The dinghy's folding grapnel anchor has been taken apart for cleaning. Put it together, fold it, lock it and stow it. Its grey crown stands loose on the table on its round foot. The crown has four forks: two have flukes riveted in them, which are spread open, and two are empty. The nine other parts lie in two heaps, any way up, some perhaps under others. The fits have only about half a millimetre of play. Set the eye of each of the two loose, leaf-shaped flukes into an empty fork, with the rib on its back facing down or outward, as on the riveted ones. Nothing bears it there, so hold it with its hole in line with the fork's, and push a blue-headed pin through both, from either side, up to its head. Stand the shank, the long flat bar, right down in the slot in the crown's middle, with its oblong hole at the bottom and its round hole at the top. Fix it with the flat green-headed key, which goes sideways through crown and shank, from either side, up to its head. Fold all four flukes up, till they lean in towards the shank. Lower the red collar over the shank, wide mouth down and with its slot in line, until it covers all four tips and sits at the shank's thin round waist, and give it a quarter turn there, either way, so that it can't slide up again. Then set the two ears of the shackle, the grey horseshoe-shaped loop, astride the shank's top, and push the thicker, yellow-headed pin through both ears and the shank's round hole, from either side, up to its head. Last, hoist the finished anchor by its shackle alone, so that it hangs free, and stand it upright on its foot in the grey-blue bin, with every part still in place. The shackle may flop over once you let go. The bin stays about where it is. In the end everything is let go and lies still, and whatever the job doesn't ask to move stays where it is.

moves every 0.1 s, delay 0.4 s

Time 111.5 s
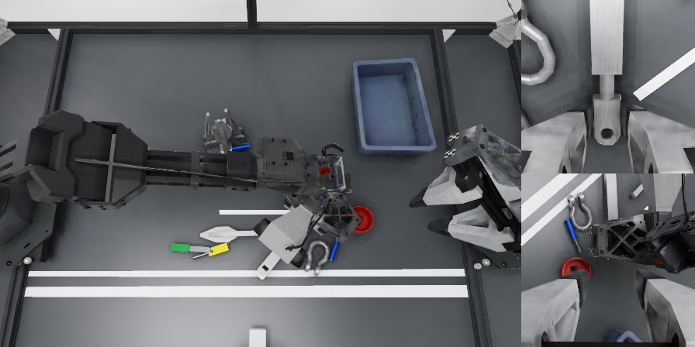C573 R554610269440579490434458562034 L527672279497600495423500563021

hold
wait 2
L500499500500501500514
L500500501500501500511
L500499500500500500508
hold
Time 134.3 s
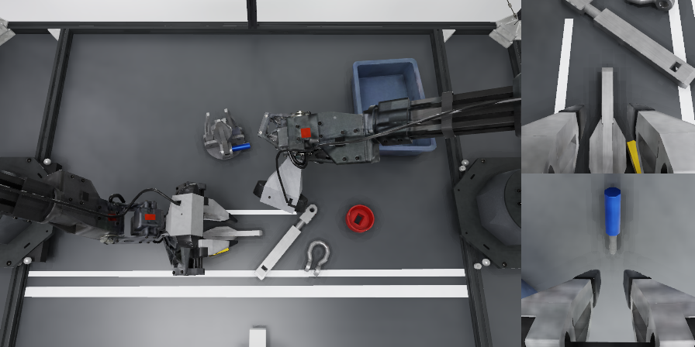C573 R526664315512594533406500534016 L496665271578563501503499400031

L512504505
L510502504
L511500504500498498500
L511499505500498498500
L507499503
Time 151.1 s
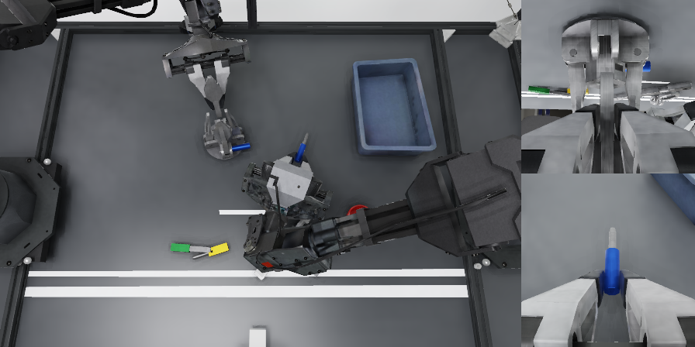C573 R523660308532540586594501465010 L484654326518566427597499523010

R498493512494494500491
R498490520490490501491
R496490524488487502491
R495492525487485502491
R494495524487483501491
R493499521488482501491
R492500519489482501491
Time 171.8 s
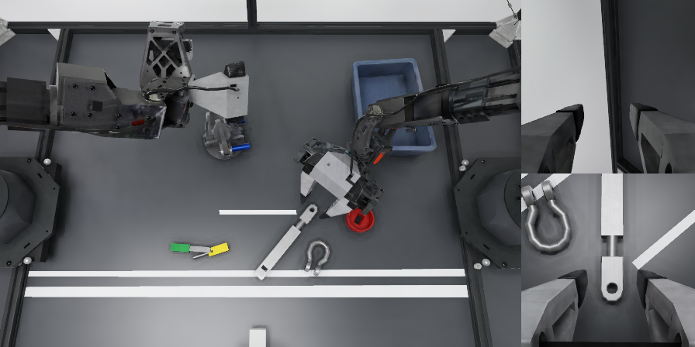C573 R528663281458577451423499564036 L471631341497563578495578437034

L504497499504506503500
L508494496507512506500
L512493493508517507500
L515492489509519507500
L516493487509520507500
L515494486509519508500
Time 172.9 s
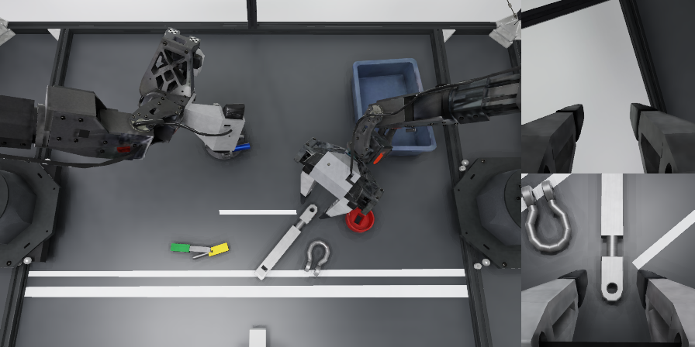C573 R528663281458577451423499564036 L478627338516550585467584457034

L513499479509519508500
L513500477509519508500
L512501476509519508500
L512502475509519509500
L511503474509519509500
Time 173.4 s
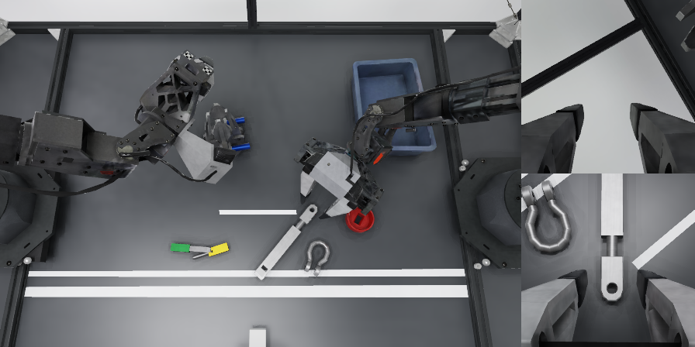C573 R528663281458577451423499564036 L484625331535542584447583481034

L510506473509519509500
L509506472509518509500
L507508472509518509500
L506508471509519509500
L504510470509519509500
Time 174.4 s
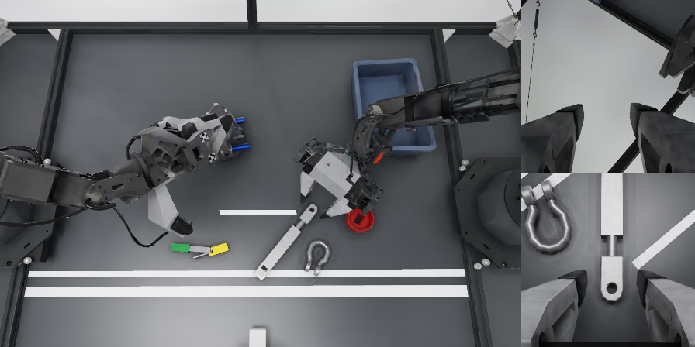C573 R528663281458577451423499564036 L492628308570535562433563541034

L495518470509518510500
L494519469509518510500
L491521470509518510500
L490522470509518510500
L488523472509518511500
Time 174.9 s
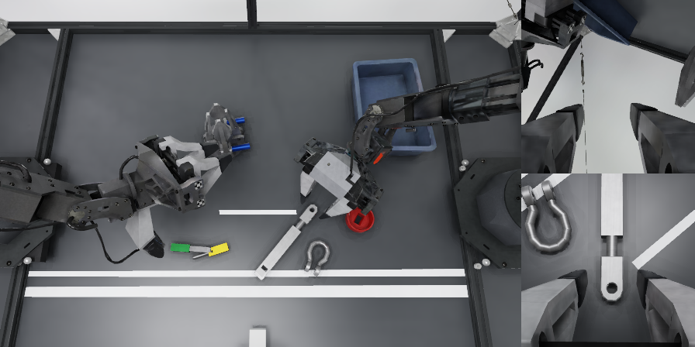C573 R528663281458577451423499564036 L492633297580537548440548564034

L486524472509518511500
L483525473509517511500
L482527474509518511500
L480527475509518511500
L478528476509517512500
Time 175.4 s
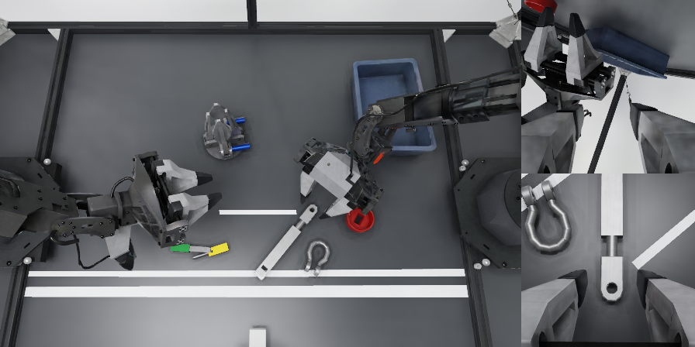C573 R528663281458577451423499564036 L488641284585544530455530584034

L475529477509517512500
L475527480509516511500
L482520487506511508500
L484518490505509507500
L484518491505509507500
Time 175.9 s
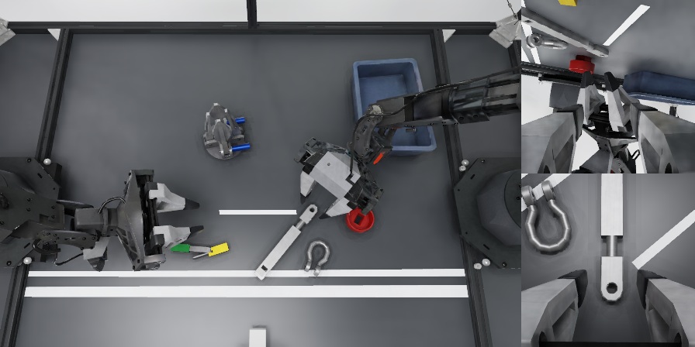C573 R528663281458577451423499564036 L479652272582555512478511597034

L483518492505509507500
L485516493504508507500
L488513495503505505500
L490511496503504504500
L491511497503504504500
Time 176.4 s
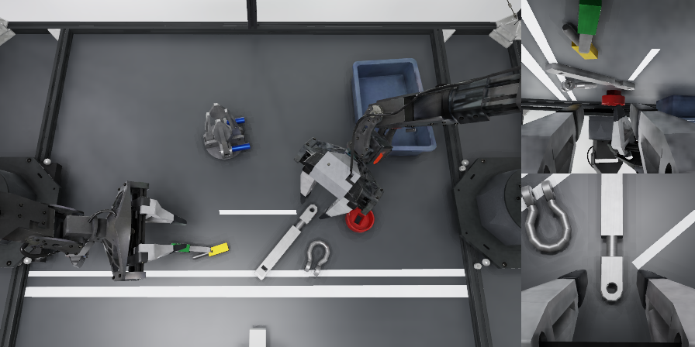C573 R528663281458577451423499564036 L472658267578562504493502600034

L491511497503504504500
L490512497503504504500
L489512497503503505500
L491511498502503505500
L493509498501501503500
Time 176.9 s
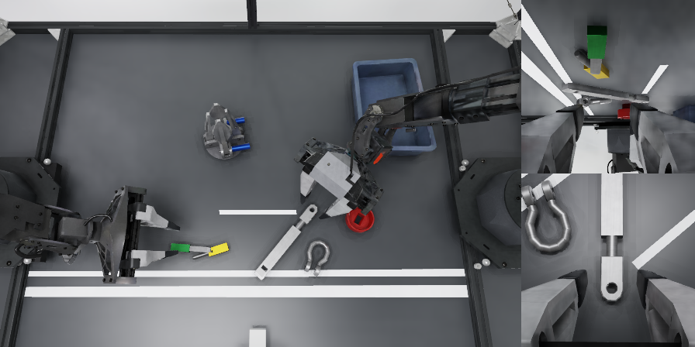C573 R528663281458577451423499564036 L470660265576565501500499600034

L496507500
L495507501
L495507500
L496507501
L497506500
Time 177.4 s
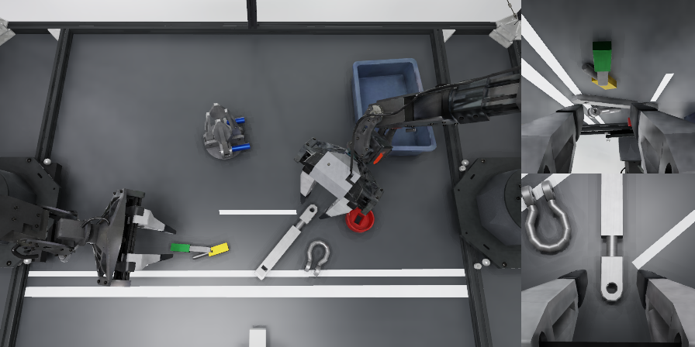C573 R528663281458577451423499564036 L467661264574567499505496600034

L498504500
L499502500
L499502500
hold
hold
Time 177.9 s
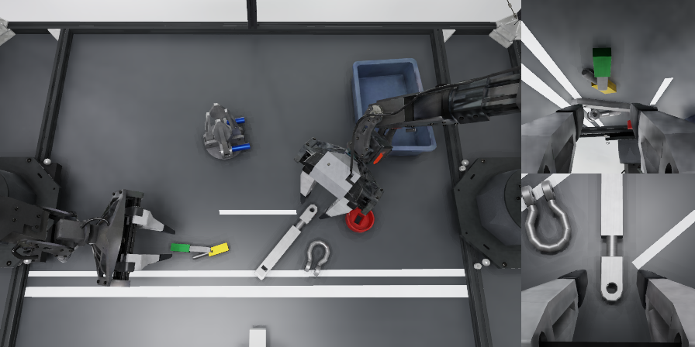C573 R528663281458577451423499564036 L467663264574568500504496600034

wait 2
L497501500499501501500
R500500500500499501500 L495500499
L494500500498502501500
L494499500
R501501499 L497498501
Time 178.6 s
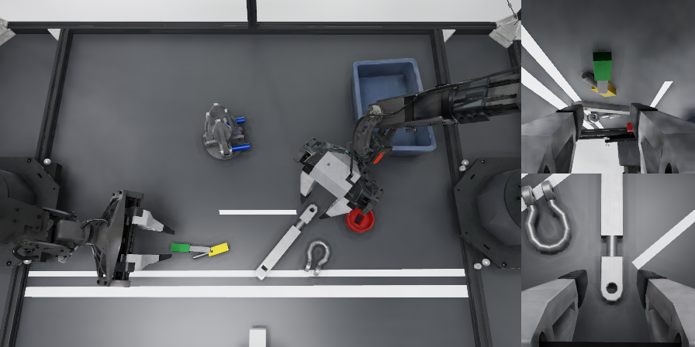C573 R528663281458577451423499564036 L466663264573568499504496600034

L499497502
L501497501
L501498501
R501501499 L501497502
L502497502
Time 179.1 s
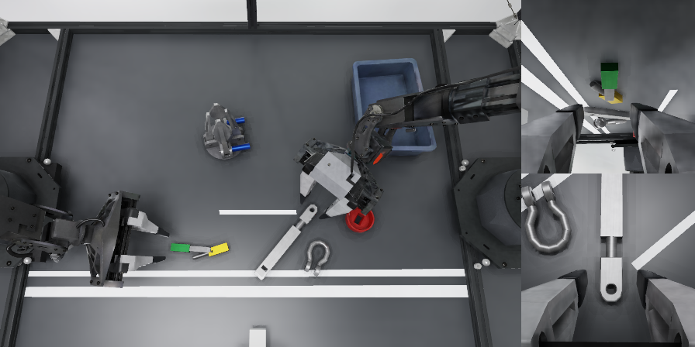C573 R527663281458577451423498563036 L463664263572569496507498600034

L501498502
hold
hold
hold
hold
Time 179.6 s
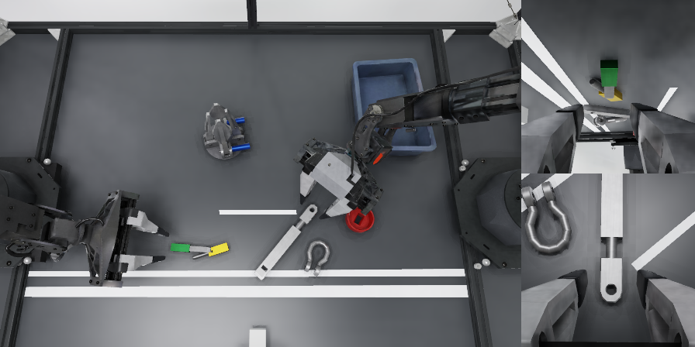C573 R527663281458576451423498563036 L464664263572569496507498600034

R500505500 L506504500
R498510498 L511509499
R497514497 L513514498499500499500
R497516495499501499500 L513514498
R498512495 L510510498
R498510494 L508509498
R497509495 L509508498
R498508496 L507507498
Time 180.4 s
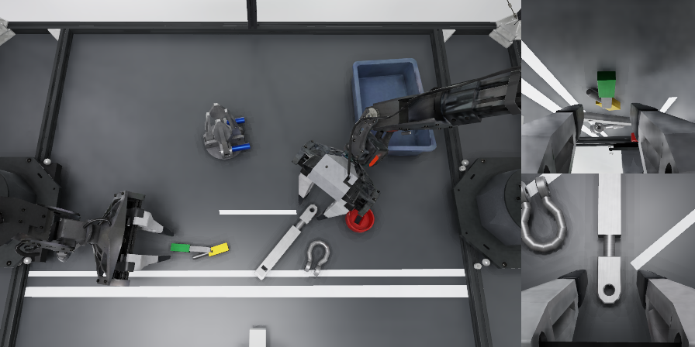C573 R527666281458576451423498564036 L465667264572569497506499600034

R497505496 L507507498
R497505496 L507506498
R497504497 L507504498
R498501497 L503501499
R498500498 L498499500
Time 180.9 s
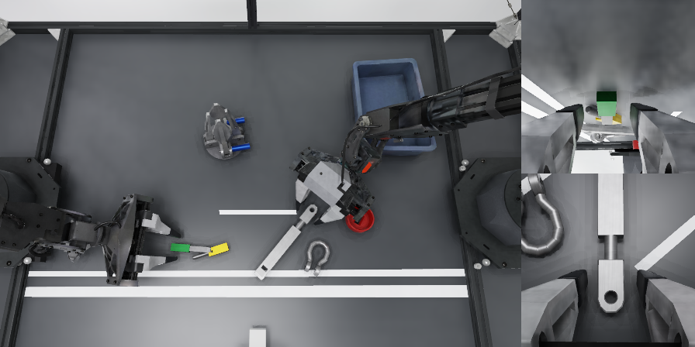C573 R526671279458576451423499564036 L467672264572569496506499600034

R499500498 L498499501
L497499501
R499499498
hold
hold
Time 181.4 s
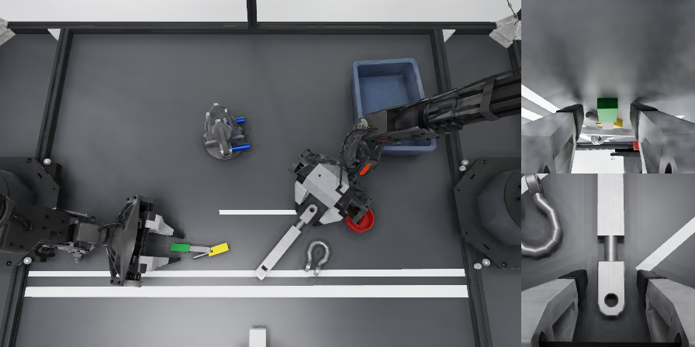C573 R526672279458576451424500564036 L468673263573569496507499600034

hold
hold
hold
hold
hold
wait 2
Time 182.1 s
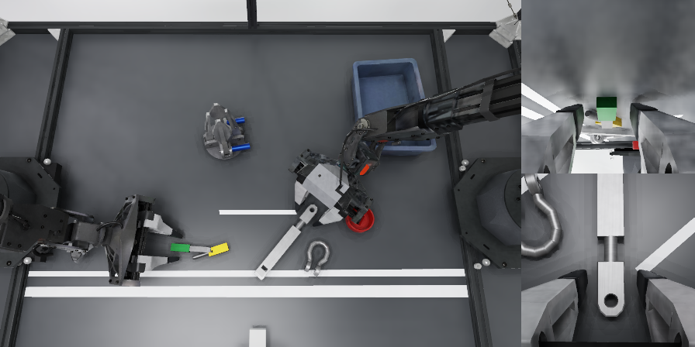C573 R526672279458576451424500564036 L468672264573568496506499600034

hold
R500500498501499500464 L501500500500500500466
R499500499501499500464 L500501500500500500466
R500501500501500500479 L500501499500500500480
R500500500500500500482 L500501500500500500488
R500500501500500500481 L500501500500500501488
R499500500500500500481 L499501500500500501488
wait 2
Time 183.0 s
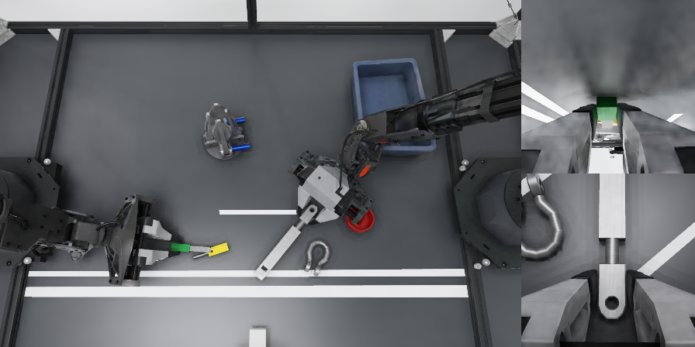C573 R526672278458576451423499564020 L468672264573568496506499600014

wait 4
R500495501 L500495501
R500491501 L501491500
R500480501 L501481501
R499469502 L501473502
R498465502 L501471502
R498466502 L501473501
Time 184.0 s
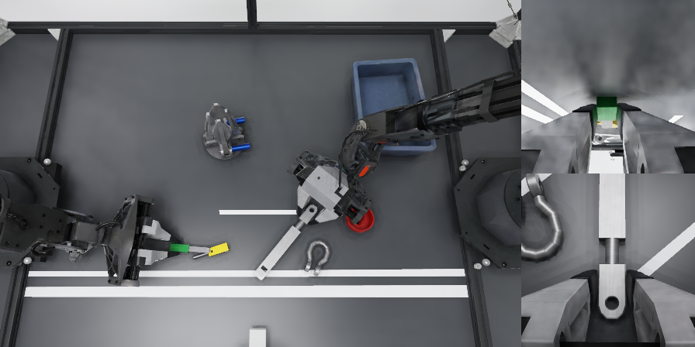C573 R526672278459577451423500564020 L467671263572569496506500600014

R498476502 L502484500
R497485502 L504491500
R498492502 L505495500
R496492502 L506496500
R497492502 L506496500
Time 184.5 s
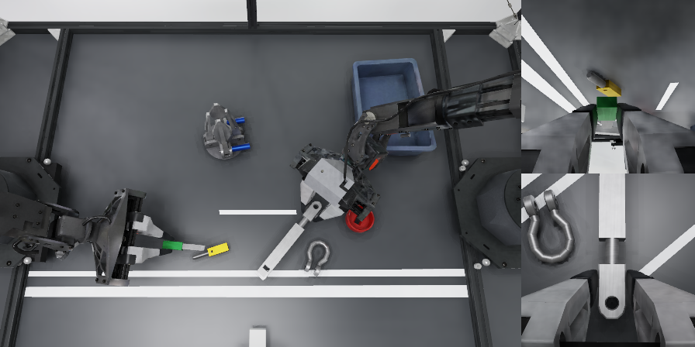C573 R526663278460577451423500563020 L466662264572570496507499600014

R497493502 L506496500
R498495502 L505496499
R498496501 L505497500
R499497501 L503498500
hold
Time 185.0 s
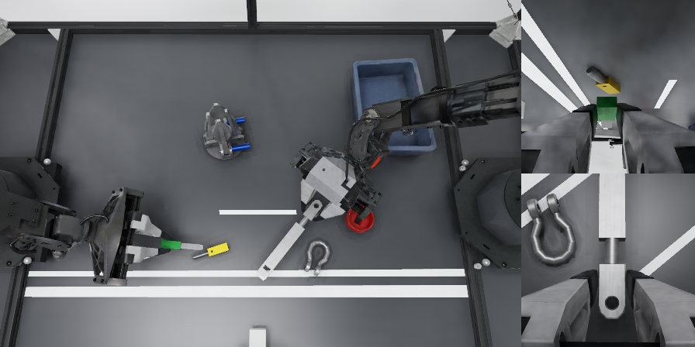C573 R526661278460577450422500563020 L466661264572570496506500600014

hold
hold
hold
hold
hold
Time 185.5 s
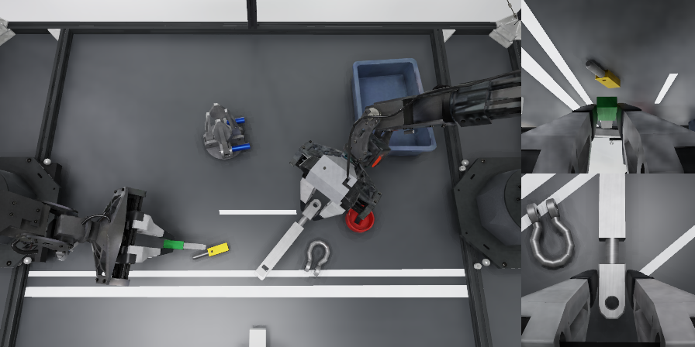C573 R526660278459576451423499563020 L467661264573569496506500600014

R500490500
R498478500
R492468504501502503490
R485465508502503505490
R487474507502503504490
R480479512502505506490 L505496502500497498490
R473481515503507507490 L510492506500495497490
R469480518503508508490 L512490507500494496490
R468479520503509509490 L515487511500491495490
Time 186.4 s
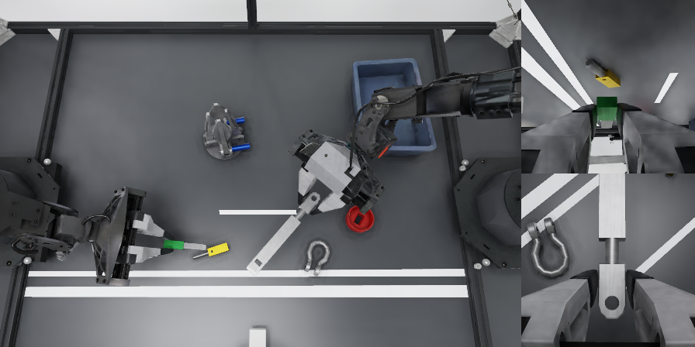C573 R523650280455575452425497566020 L467661264573569496506500600014

R467479520502510510490 L518483515499489493490
R468480521502510509490 L518483517499487493490
R468480521501510509490 L517482518499487493490
R468479523501511509490 L516482519499486493490
R469480522501511509490 L515482520500486494490
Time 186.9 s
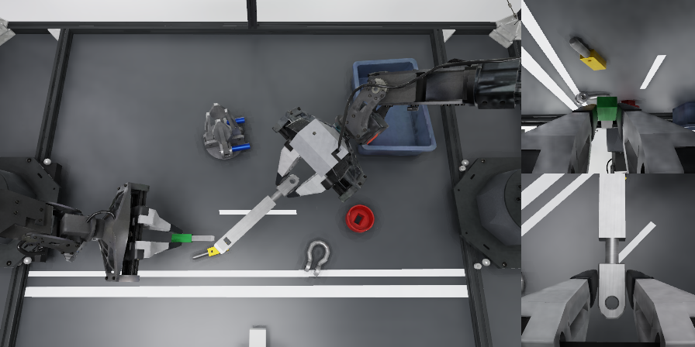C573 R511640287441570461434485574020 L473656268577564504496499600014

R471479523501511509490 L513483521500486495490
R471477523501511509490 L511484522499485496490
R472477524500511509490 L509485523499485496490
R473475524500511509490 L507486522499485497490
R474474526500512509490 L505486522499485497490
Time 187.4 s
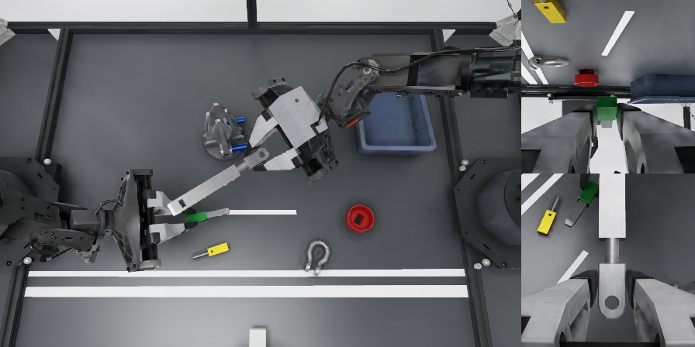C573 R499631294427562471447477582020 L479650275580557518478500598014

R476473525500512509490 L504488521499485498490
R477473526499512509490 L502488521499485499490
R477472526499512509490 L499490519498485500490
R478472526499512509490 L498492518498485501490
R480471526498512510490 L496493517497485501490
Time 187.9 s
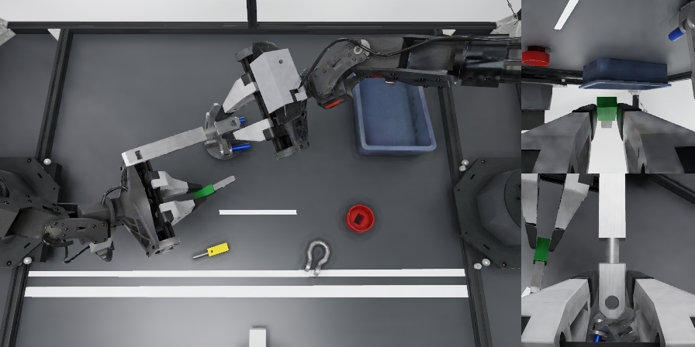C573 R487618305415550485467470589020 L483644286576554537455501589014

R482470527498513510490 L494494516496485502490
R484472527498512509490 L494496514497487503490
R485469528498512510490 L493496511496487504490
R486470528497513510490 L491497509494486505490
R488472526498512509490 L491499507494488504490
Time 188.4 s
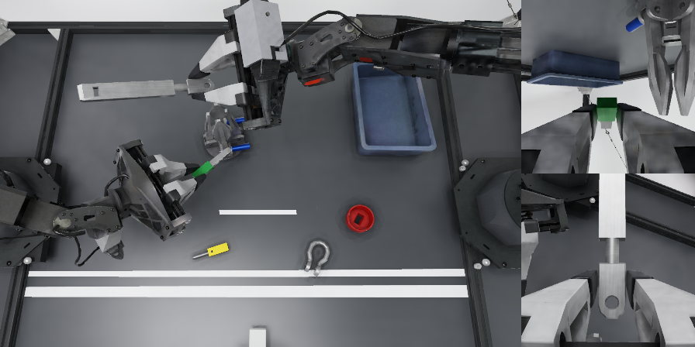C573 R480607314408539498485469594020 L481641293565557550438502578014

R489473527497512509490 L490500504493488505490
R490469529497513510490 L489500502492488507490
R492472525497512508490 L491500500493490506490
R494472526496512508490 L492500499493492505490
R494470528495512510490 L493500497493494504490
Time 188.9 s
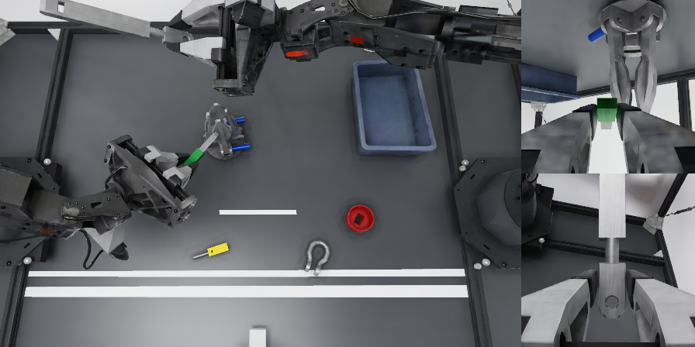C573 R474595325405527513506474596020 L477641297549565558424501564014

R495477521497509508490 L495500497495496503490
R498477525496511508490 L498498498497498501490
R500475529494514509490 L501497500
R500479524496512507490 L502497500
R502479526494512508490 L503496500
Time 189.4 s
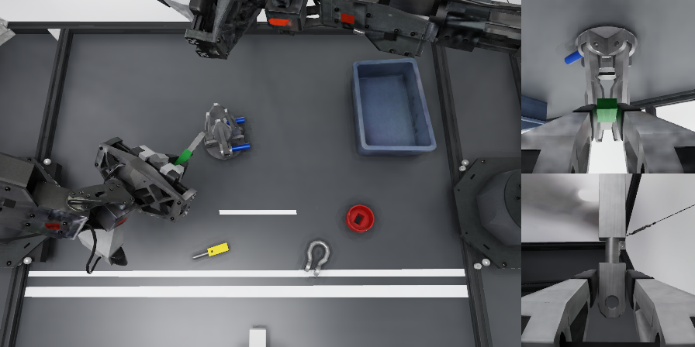C573 R472583336406516529526484595020 L472643297534575556416498554014

R503476527492513510490 L503496500
R504476531490515511490 L502498500
R507478532489516510490 L502497500
R508481531489515510490 L501498499
R508484528489514509490 L500498500
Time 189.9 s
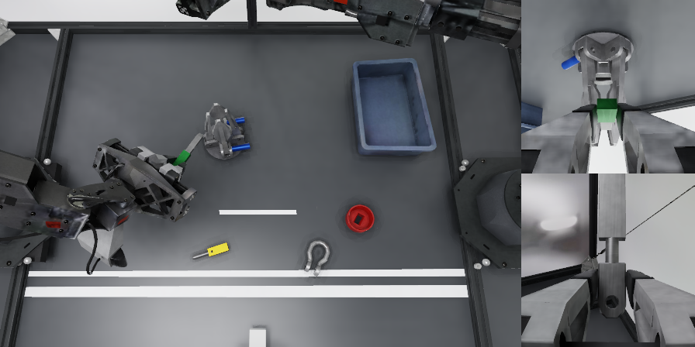C573 R472575347411510544544497590020 L472643297533576556415498552014

R506490519493510506490
R505491515493508506490
R505493514493508505490
R505493514494508505490
R504494510496506503490
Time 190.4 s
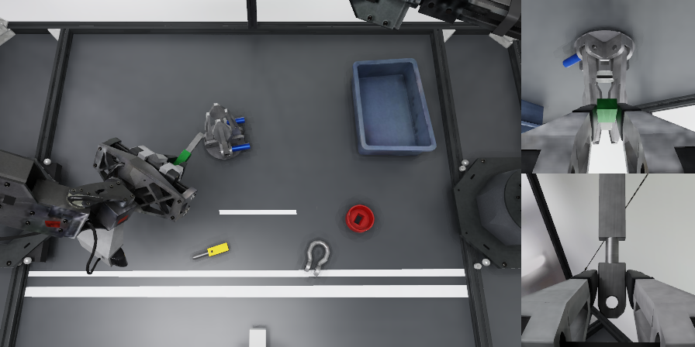C573 R476568361422508562562522575020 L472643297533576555415499552014

R503493508497505503490
R503494508496505503490
R505496511496506503490
R508497515496506503490
R510499518495507503490
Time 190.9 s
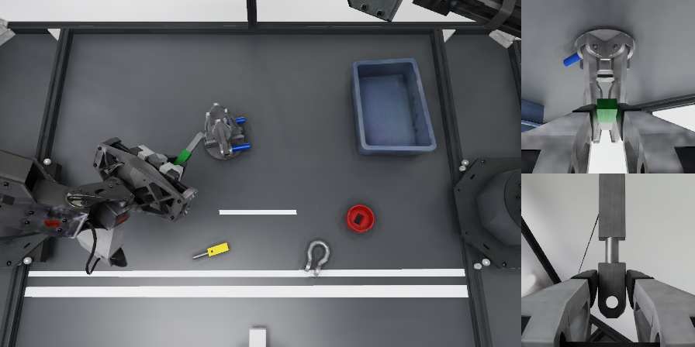C573 R477567365427510568567534567020 L472642297533576555415499553014

R511499518496507502490
R512499520497507501490
R511501521499506500490
R512501521500505500490
R513502522500506499490
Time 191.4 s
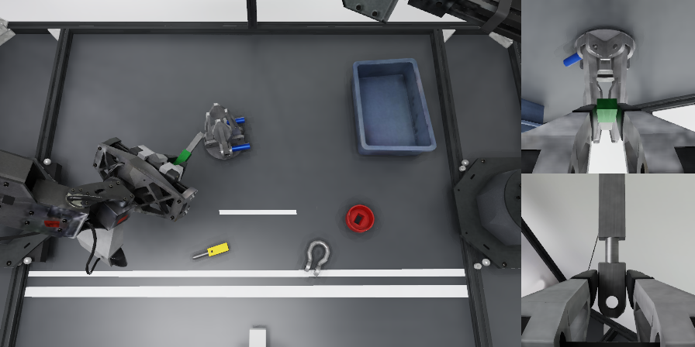C573 R476566364428511569566541563020 L472642297533576555415499553014

R514502523500506499490
R512503521500505499490
R512502521500505499490
R512501521500505500490
R512502522500505499490
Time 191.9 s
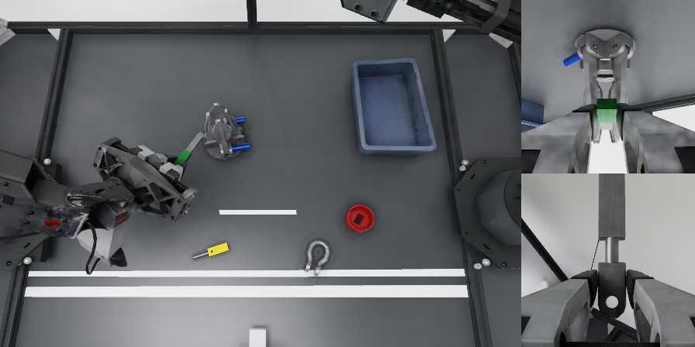C573 R476565363429512569567543561020 L472642297533576555415499553014

R511502520500505500490
R511502519500505500490
R512502520500505500490
R512501519500504500490
R511501518499504500490
R511501511499504500490
R510502504499504500490
R510501492499505500490
R509501482499504500490
